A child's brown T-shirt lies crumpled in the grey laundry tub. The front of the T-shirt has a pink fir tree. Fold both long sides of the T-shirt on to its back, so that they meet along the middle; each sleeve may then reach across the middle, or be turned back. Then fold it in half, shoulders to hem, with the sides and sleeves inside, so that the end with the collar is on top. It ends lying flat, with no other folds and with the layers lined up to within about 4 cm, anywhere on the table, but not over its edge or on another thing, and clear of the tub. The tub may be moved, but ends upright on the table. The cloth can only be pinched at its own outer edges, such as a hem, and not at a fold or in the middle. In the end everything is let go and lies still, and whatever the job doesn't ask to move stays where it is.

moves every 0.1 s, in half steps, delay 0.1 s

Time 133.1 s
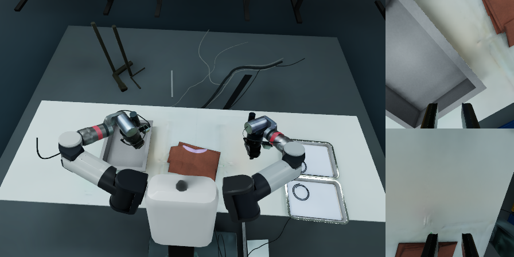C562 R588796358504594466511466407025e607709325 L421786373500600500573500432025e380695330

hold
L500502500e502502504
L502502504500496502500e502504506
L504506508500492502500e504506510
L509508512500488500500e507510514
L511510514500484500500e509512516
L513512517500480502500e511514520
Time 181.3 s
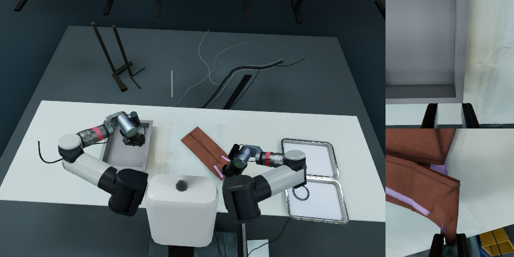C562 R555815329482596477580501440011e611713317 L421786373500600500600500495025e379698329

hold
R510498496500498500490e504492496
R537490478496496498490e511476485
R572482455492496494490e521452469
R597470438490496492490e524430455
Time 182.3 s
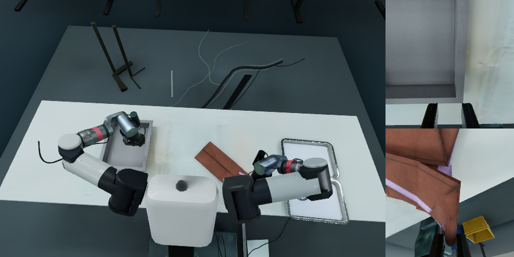C562 R587799302486592464582490443011e616686296 L421786373500600500600500495025e379698329

R542440416498514502490e478420417
R523450435500514504490e475436427
R512462453502512504490e478454445
R505478474502508502490e484472465
R502490490e493488484
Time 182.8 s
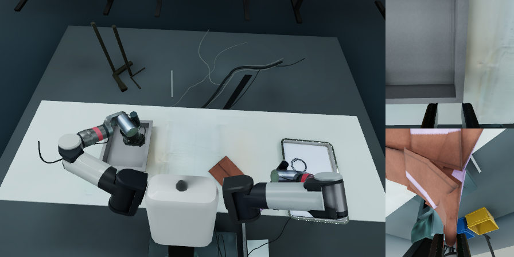C562 R594788287480592466576492435011e612672281 L421786373500600500600500495025e379698329

hold
hold
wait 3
R498502502e502504502
R493510512498504500490e509514514
R485520527494506502490e517532529
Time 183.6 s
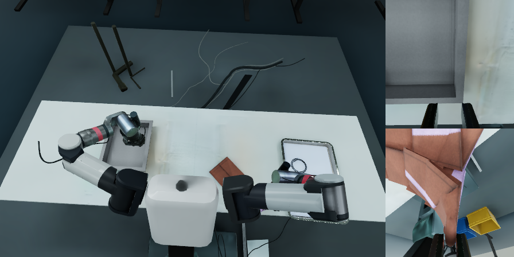C562 R593788287480592465575492434011e612673282 L421786373500600500600500495025e379698329

R478528545492506502490e522546547
R469534559490508502490e523558563
R457538572490508500490e517566577
R448536580488508499490e510570590
R436534585486506499490e498572598
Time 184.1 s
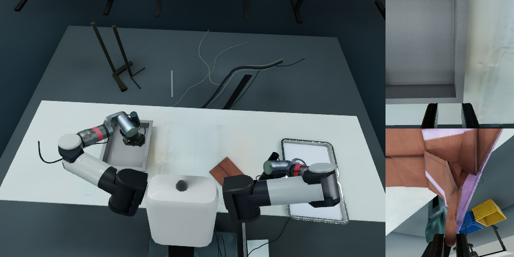C562 R582797304476587457568484429011e614687300 L421786373500600500600500495025e379698329

R428530591486504495490e483568609
R420522594488504491490e467560616
R412514590489502488490e453552612
R410508582489500486490e443544607
R409500574491500486490e434534597
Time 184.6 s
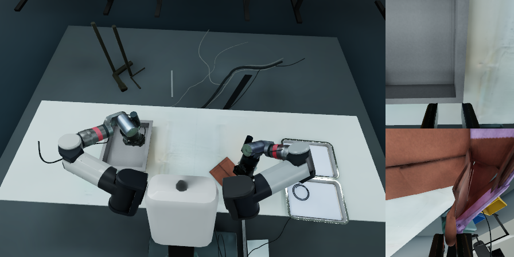C562 R564801324482584448563469429011e607700323 L421786373500600500600500495025e379698329

R413496562495500486490e432524583
R422494552497500486490e433516569
R434492539497498488490e440510555
R449492528500498492490e454506538
R469494515500500496490e473502521
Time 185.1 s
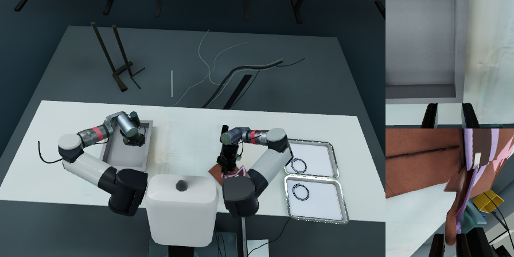C562 R545799335492583445559460430011e593705340 L421786373500600500600500495025e379698329

R488498507e488502509
hold
hold
hold
hold
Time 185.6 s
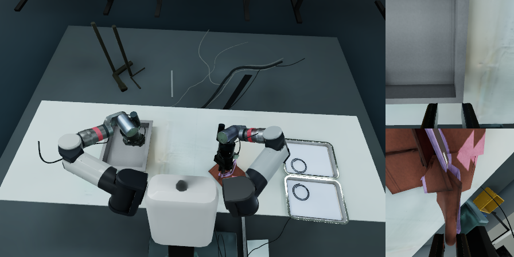C562 R544799336492583445559460430011e590705342 L421786373500600500600500495025e379698329

hold
R498504504e494504504
R497516512498500496490e482514511
R493530520496502494490e467526520
R489542527494504492490e455538524
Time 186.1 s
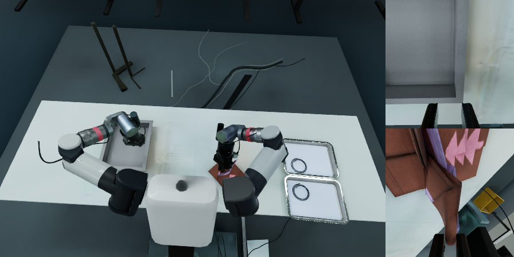C562 R543803340494582444556456430011e585710345 L421786373500600500600500495025e379698329

R485552531494504490490e443546527
R479556531494504490490e435552525
R475556529494504490490e431554521
R471554525496504492490e429554515
R469548519496502492490e432550509
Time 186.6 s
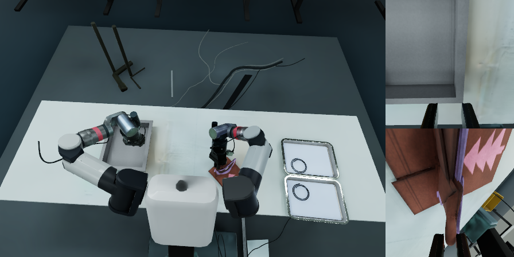C562 R538816347498580440550449430011e572719349 L421786373500600500600500495025e379698329

R473540513496502494490e440542503
R474530509e454532500
R486518505e474518499
R494508500e490508498
hold
